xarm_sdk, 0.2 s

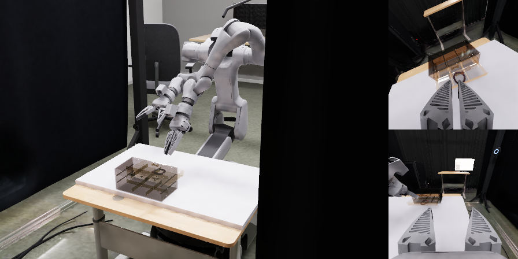R 360 -262 200, 94 0 -35, 0 -100 0, 119. L 557 -18 146, 68 -2 -73, -30 -92 -26, 19. Camera 1935 845 844, -83 -44 -34, -47 88 0
right.set_servo_cartesian([359.8, -261.6, 200.3, -179.6, -69.4, -0.6])
right.set_gripper_position(843)
left.set_servo_cartesian([557.0, -17.5, 145.7, -160.7, -39.3, -30.3])
left.set_gripper_position(137)

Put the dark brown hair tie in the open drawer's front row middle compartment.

right.set_gripper_position(842)
left.set_servo_cartesian([545.7, -17.3, 149.0, -161.7, -38.0, -30.2])
left.set_gripper_position(141)
